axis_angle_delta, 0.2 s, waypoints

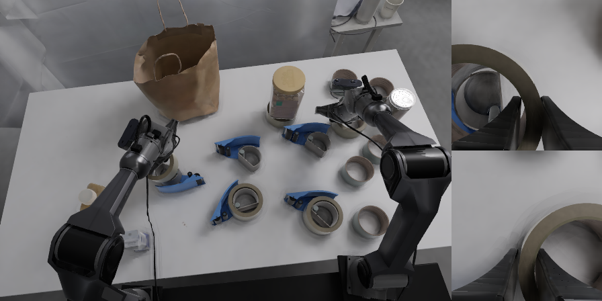R 465 -353 38, 31 -10 -95, -27 -96 1, 15. L 389 193 120, 31 13 -94, 82 -54 20, 14. Camera 15 14 871, 42 1 -91, -11 -99 -6

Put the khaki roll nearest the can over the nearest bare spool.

right position: 0.3 0.0 1.8; rotation: 0.08 -0.96 0.27 1.2; gripper: 0.0
left rotation: -0.32 0.74 0.60 0.1; gripper: 0.0
